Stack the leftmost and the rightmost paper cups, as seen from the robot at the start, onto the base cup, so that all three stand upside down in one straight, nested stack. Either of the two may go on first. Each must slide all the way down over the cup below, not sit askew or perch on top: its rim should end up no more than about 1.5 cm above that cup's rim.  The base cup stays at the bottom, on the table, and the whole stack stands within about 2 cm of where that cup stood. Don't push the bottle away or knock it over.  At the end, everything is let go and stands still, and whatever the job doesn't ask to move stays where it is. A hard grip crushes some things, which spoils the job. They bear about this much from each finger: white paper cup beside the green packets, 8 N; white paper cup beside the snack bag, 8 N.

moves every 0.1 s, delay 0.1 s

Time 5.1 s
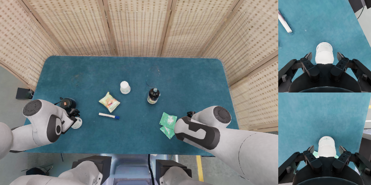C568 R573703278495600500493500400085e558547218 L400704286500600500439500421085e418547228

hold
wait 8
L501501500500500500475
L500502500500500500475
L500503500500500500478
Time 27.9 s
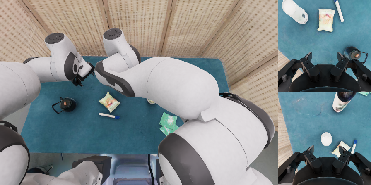C568 R477674345500600500492500400085e535563253 L423677344501600500440500420085e428551244

R500502500
R500501502
R499500502
R499500503
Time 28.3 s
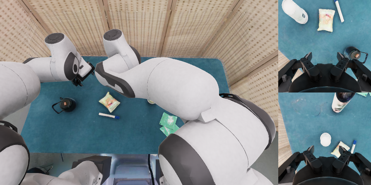C568 R477674345501600500492500400085e535563252 L423677344501600500440500420085e428551244

R499500502
R499500502
R499500502
R499500502
R499500502
R499500502
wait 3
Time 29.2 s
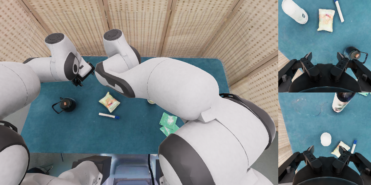C568 R477674345500600500492500400085e535563252 L423677344501600500440500420085e428551244

hold
hold
hold
hold
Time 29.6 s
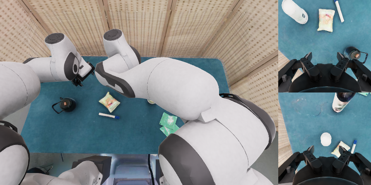C568 R477674345500600500492500400085e535563252 L423677344501600500440500420085e428551244

hold
hold
hold
hold
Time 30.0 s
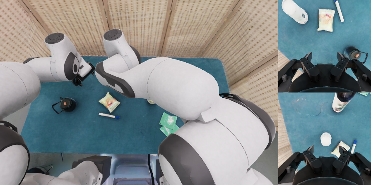C568 R477674345500600500492500400085e535563252 L423677344501600500440500420085e428551244

hold
hold
hold
hold
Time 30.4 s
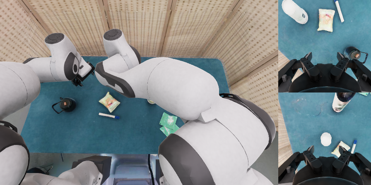C568 R477674345500600500492500400085e535563252 L423677344501600500440500420085e428551244

done
